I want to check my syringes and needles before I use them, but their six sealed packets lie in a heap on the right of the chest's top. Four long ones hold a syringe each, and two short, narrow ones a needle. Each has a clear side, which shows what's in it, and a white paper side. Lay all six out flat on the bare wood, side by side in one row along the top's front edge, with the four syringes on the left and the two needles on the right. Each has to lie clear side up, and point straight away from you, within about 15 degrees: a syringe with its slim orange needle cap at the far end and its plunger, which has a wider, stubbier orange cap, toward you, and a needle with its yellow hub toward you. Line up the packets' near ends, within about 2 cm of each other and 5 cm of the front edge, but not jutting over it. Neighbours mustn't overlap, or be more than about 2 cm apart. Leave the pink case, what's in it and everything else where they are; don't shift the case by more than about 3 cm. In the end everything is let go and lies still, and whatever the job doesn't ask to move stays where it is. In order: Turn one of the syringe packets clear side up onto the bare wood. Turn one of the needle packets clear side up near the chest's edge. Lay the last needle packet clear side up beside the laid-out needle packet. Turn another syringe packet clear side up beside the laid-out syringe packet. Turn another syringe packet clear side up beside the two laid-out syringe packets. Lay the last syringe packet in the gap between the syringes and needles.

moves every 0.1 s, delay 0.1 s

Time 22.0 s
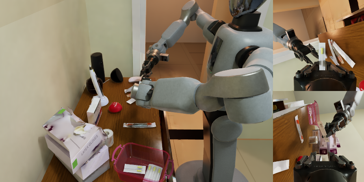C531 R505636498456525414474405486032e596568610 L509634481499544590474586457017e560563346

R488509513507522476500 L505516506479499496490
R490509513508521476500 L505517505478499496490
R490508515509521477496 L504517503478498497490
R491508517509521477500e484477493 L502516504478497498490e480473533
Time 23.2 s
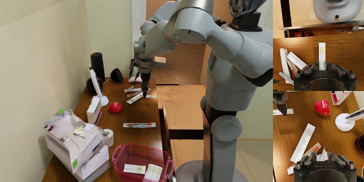C531 R493651519472595484410480539029e572538588 L511656484500599516493516401017e538537395

R485505520510522485500 L500527504485497499490
R485504518509519489500 L498530503490497500490e481531524
R493503510505511494500e485477448 L499528499495498500490e481538503
R495500506503502499500e495483465 L503524503
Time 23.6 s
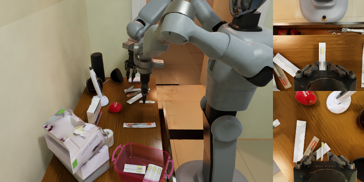C531 R489653524487599498420490559029e560522564 L511667484500600499496499400017e532544408

R499499505 L501515501
R500500503 L501511500e493520494
Re500493485 L501506501e494517494
Re500493486 L502503501
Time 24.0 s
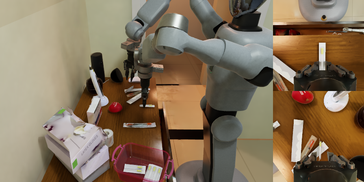C531 R489653525487599499420490559029e560518556 L511671484500600500496500400017e529551407

R500499502
hold
hold
hold
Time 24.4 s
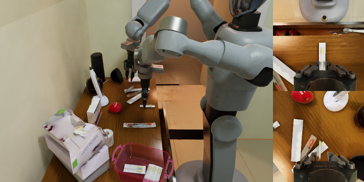C531 R489652525487599499420490559029e560517554 L511671485500600500496500400017e528552407

hold
hold
hold
hold
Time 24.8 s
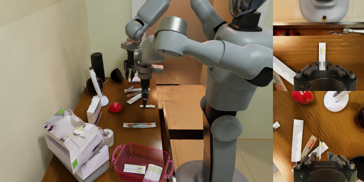C531 R488653525487599499420490559028e558518553 L511671485500600500496500400018e528552406

hold
R499514500500501499495 L500500500500500500514
R499528499499501499495 L500500500500500500507
R500537499e478514488 L500484500500500500505
R500537500e479515486 L500468500e502499486
R499525502 L503458491511504501500e511501444
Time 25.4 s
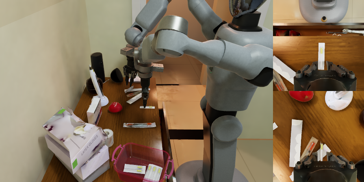C531 R488664524487599498420491560024e554521552 L511665484500600499497499400024e531552398

R500513502 L509459481522509500500
R498504500500501500491 L515469468527511501508
R500502500500501500491 L519478469530513503508
R500501501500500500478e499498493 L522484465531513503511e570553396
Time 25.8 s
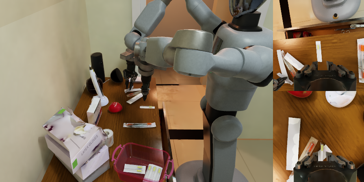C531 R488667525488599498421491561018e551523550 L512651474498593536482535408030e546559366

R501501500500500500483e499498493 L522484466532512504507e582559412
R500501501501500500491 L520483466532510506509
R500500501500500500492 L519482466532509506506
R500487500500499500492 L517485470527507506507
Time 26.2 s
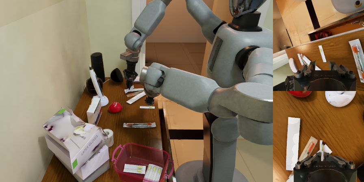C531 R488667525488599498421491560009e552521548 L519643459499565576462571440041e578576335

R500473499500500500492 L514487471525507506505e553509483
R498464500 L509494480515503502500e530504491
R499465500 L502499491505500500500
R499479500 L500498500
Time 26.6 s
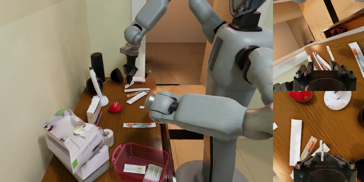C531 R488656525488599498421491561009e556518548 L522641453500550586458578454044e591579330

R499492500
hold
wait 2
R506501493497488499492
R511502487495477499492
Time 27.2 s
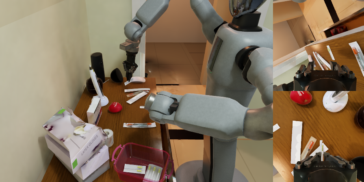C531 R488654524488599496417492555009e558516549 L522641453500550586457578454044e591579330

R515503483493470500492
R516502480491467500492
R518502479490466501492e503511528
R517503479490467503492e502513530
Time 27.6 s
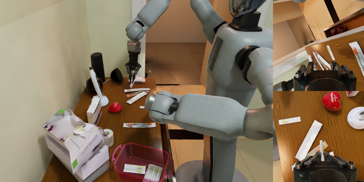C531 R494654517492598481401494511009e559518555 L522640453500550586457578454044e591579330

R518504477489467504492
R518504478489467506492
R518504479489468507492
R519504479488468508492
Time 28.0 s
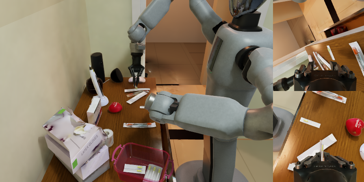C531 R502656507498592462411481459009e560524567 L522640453500550586457578454044e591579330

R518504479488469510492e501520528
R518504479487470511492e502524532
R519502476486470512492
R519502477486471513492
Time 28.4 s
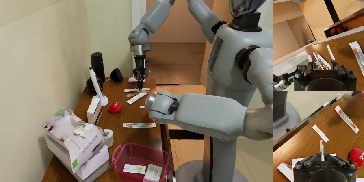C531 R508657500502586449438461432009e561532576 L522640453500550586457578454044e591579330

R519502478486472515492e505537536
R519503478485473515492e506545538
R518508477484474516492
R517516478485476516492
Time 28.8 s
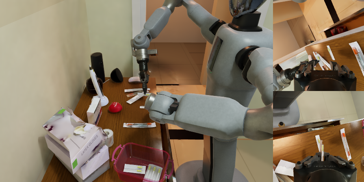C531 R515659492507576435482437425009e561545587 L522640453500550586457578454044e591579330

R512525486491487508492
R506531494496497501492
R501523499
R502514500e491501493
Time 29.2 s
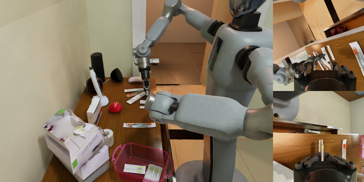C531 R518669489509571430496430429009e559556591 L522640453500550586457578454044e591579330

R499505499e493495493
R500503501
hold
hold
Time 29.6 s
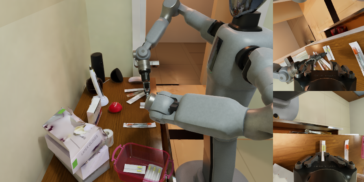C531 R518670488509570429496430429009e558557590 L522640453500550586457578454044e591579330

hold
R500501501501500500514
R500501501501500500506
R500501505
R500500508
R499499511e502491498
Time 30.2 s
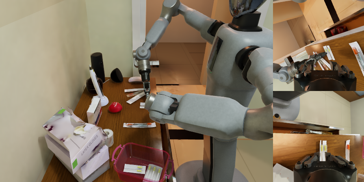C531 R518670490509571430496430428015e558556590 L522640453500550586457578454044e591579330

R499499512e502489497
R499497514
R500494513
R498476512
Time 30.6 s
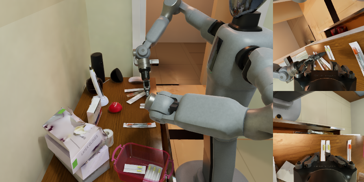C531 R518669495509571430496430428015e561551590 L522640453500550586457578454044e591579330

R498461513e520471501
R485464523510500505506e516455487
R474476533521500508506
R467486537526500510513
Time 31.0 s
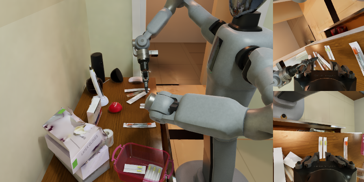C531 R513657504505580441498441419019e565539586 L522640453500550586457578454044e591579330

R464494538528500510510
R463499539530500510515
R461498539530499510510
R468498533525499508511
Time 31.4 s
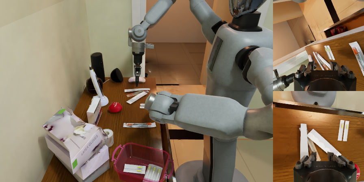C531 R496656522491598482504482402036e562524569 L522640453500550586457578454044e591579330

R473498527520500507507
R486499514511500503500
R496500504503500501500e497496488
hold
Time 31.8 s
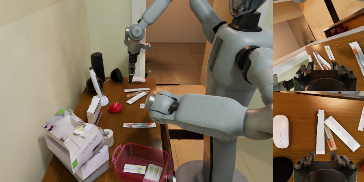C531 R491656527487599495505496400041e560520560 L522640453500550586457578454044e591579330

hold
hold
hold
R500513499
R499527500
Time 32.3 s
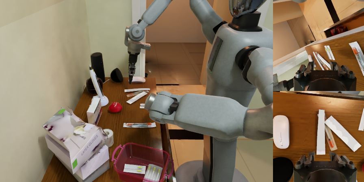C531 R490657527486599495505496400041e558521559 L522640453500550586457578454044e591579330

R501536499
R500536499501500498500
R500525499
R499513499
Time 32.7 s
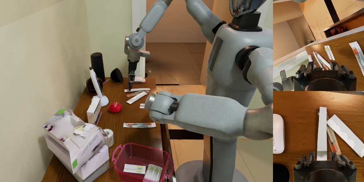C531 R491670527488599496505497400041e552526558 L522640453500550586457578454044e591579330

R498504499
R499502499e500503504
R500501499499500500460e501502504
R500500500499500500460
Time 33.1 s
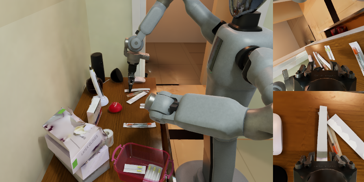C531 R490671527487599496505497400031e550528558 L522640453500550586457578454044e591579330

R500500500500500500470
R500500501500500500472
R500500501500500500472
R500500501500500500472
R500488500
R500475500
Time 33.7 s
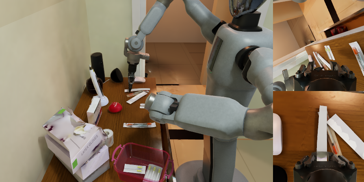C531 R491670527488599496505496400029e552526558 L522640453500550586457578454044e591579330

R498467500
R499468500
R499481499
R499493499
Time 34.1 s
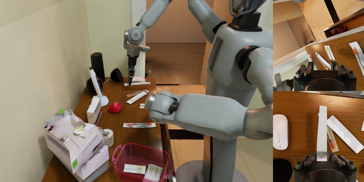C531 R490659527487599496505496400029e557522559 L522640453500550586457578454044e591579330

hold
hold
R503491487490499502490 L499498503502500500500
R506483476480497503490 L497495505505500500500
R508476469472496504490 L495493507508500499500
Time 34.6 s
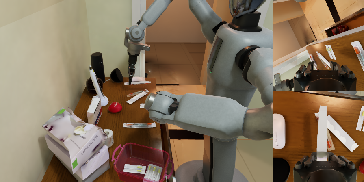C531 R491655523486597482507483402028e562524567 L522639454500547588457580458044e590579331

R510473464468496505490 L493492507509499498500
R511471463466497506490 L491491509510499498500
R511471462466496506490 L490489511512499498500
R510471462466496506490e521538539 L490488512513499498500
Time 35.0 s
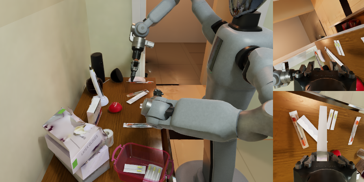C531 R496642505481573435518437424028e574537590 L519633460501530595459587473044e585579332

R511472463467497506490e514538530 L490488511513499498500
R512474465468497506490 L490488511513499498500
R512474465467497506490 L490489511512499498500
R511474465467498507490 L491491510511500499500
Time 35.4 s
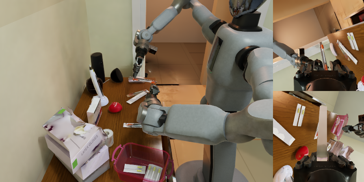C531 R499631492479538410528414457028e577550599 L516627464501513599461591488044e579581334

R511475465468498507490 L492491509510500499500
R512479468471498506490 L493493507508499499500
R510483472475498505490 L494495505506499499500
R506493484487499502490 L497498502503500499500
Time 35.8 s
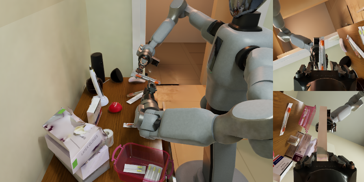C531 R503620479479495402538407497028e571562600 L514624468501501600462593499044e574582336

R502501494497499500490 L498500500
hold
hold
hold
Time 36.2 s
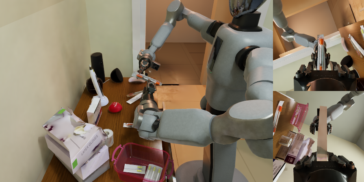C531 R504620478480492402538407499028e567565599 L513624468501500600463593500044e572583337

hold
L500499513
L500498526502500500500
L503498531
L503500528
L501499517
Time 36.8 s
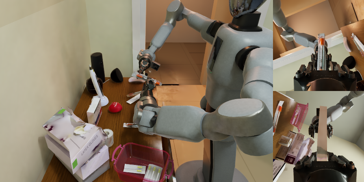C531 R504620478480492402538407499028e567565599 L513624478500499600463593501044e567584339

L502499506e500506501
L500501500500499500460e503505498
L500501499500499500460
L500500499500500500466
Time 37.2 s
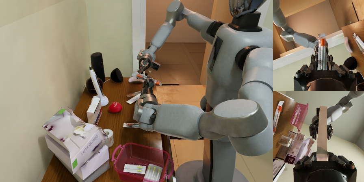C531 R504620478480492402538407500028e567565599 L513623480500498600463593502025e566585340

L500500499500500500476
L500500499500500500476
L499500499500500500476
R500500500500500500516
R500500500500500500516
R500500500500500500514
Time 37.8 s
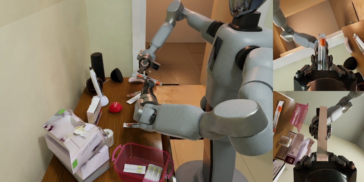C531 R504620478480492402538407500039e567565599 L513623480501498600463593502024e566585340

R500500500500500500505
hold
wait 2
R502501511
R504501522
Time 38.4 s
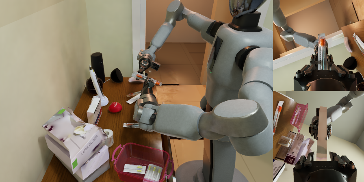C531 R504620479481492402538407500043e569565600 L513623480501498600463593502024e566585340

R504502529
R504501529
R502501518
R499500506
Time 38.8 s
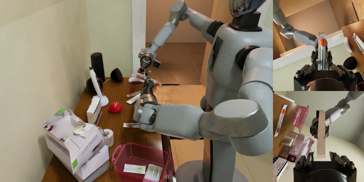C531 R506621489480492402538407499043e575566603 L513623480501498600463593502024e566585340

hold
hold
R500506502508500502500 L498508496490500498490
R499512505517500503500 L496516491480500496490
R498513508523499505500 L494517486473499495490
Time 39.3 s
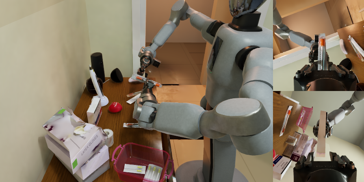C531 R505626490480509402540410484043e578562604 L511629477501519598467593482024e567581340

R498515509526498506500 L496522485469498494490
R497515509527497506500 L496521484469498495490
R498516509528496506500 L497523485468497495490
R499516508528495505500e500473490 L496523486468497495490
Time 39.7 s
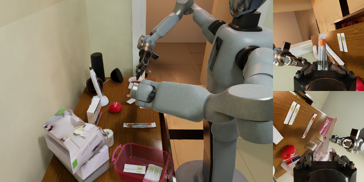C531 R504633494482541410547424456043e581554602 L509638471499556583476580445024e566572341

R499516508528494505500e493470485 L497523485468497495490e473471523
R499516508528493504500 L495524483468495496490e468471529
R499516508528492504500 L492522484468494497490
R499517508528491503500 L493524483467494498490
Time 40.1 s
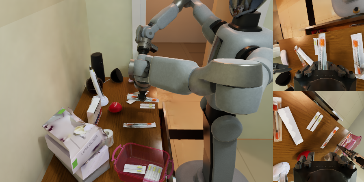C531 R503642499487575436557453433043e575538591 L507649463500590543487543410024e552558356

R499518508528490501500e472453449 L492525482467494499490
R498518508527489500500e469452438 L493531483469494499490e462487556
R497519512528489500500 L492536484471493500490e462502558
R497519513528490499500 L497539492484496499490
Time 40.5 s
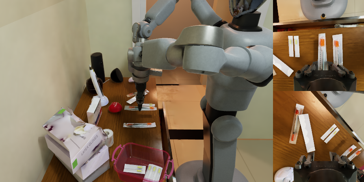C531 R503649503493593464566477428043e566525572 L504661457499600505495505400024e541551372

R497519510528489498500e472474422 L498536498495499499490
R497517508524490497500e475480422 L499525496
R497515509521491497500 L501514499
R498509507512496498500 L500505500e499507498
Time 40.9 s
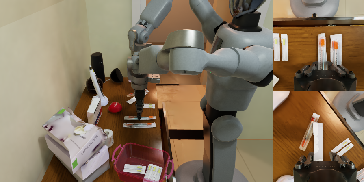C531 R502655507499600497575498434043e557517549 L504670457499600501496501400024e535555380

R499504501504498500500 L501503499e499506498
hold
hold
hold
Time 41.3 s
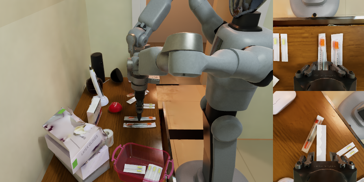C531 R502656507499600500576501435043e554518543 L504671457499600501496501400024e535557379

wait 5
R500513500 L500500500500500500514
R500527500 L500500500500500500507
R503536501499501498500 L500485500500500500506
R502536502 L500469500
R500524502 L504458501511504502500
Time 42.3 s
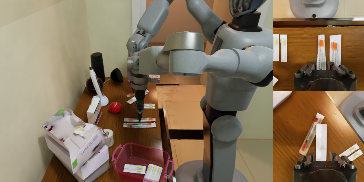C531 R502669507500600499576500435043e549523542 L504663457499600503495503400032e540557371

R501513501 L512457500522508502500
R499504500 L519467495528511502505e552530420
R500502501 L523476498530513503505e558546425
R499501501500500500460 L526483496531512503507
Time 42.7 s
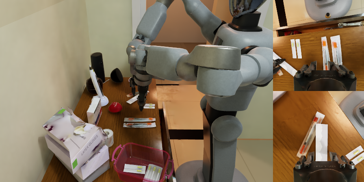C531 R502671507500600499576500435043e546525542 L509652455498593537482536408035e556561352

R499501501500500500460 L525482497532511505505
R500500501500500500468 L524482496532510506506
R500500501500501500468 L525484495531510506500e555497477
R500488501500501500468 L523483495529509507505e548508482
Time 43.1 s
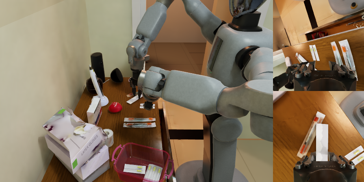C531 R502670507500600500576500435033e548524542 L518643454499566575463570439042e581573334

R500475501 L522485493527507507500e543520485
R498467500 L513492495516503503500e524513492
R499467498 L504499498504500500500
R499480498
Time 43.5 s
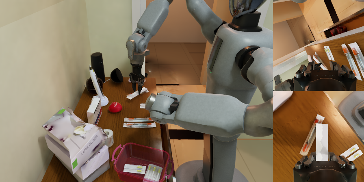C531 R502661508500600500576500435033e551520543 L522641453500551586458578454044e590575331

R499492499
hold
hold
R504492492490503499490 L497496503503500500500
R506485485479506499490 L494494505505500499500
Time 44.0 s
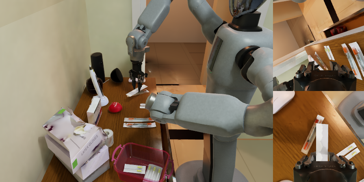C531 R503658506501600494575496434033e555519548 L522640453499549587457579456044e589575331

R506478482471509499490 L491492507507500499500
R510475481468510498490e526504550 L488489509509499499500
R510474480467510496490e524510546 L485486511511499498500
R510475482468510495490 L484485512512500498500
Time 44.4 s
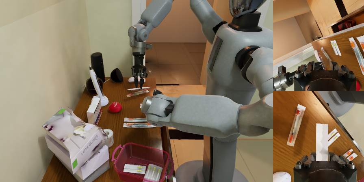C531 R506648497500588452566464434033e563523568 L518634457500537593459585466044e584574332

R509476482468510494490 L482484512513500499500
R511476480467508492490 L482484512513499498500
R510476480467507492490 L482484512513499498500
R508476481467507491490 L483484512513500499500e475498512
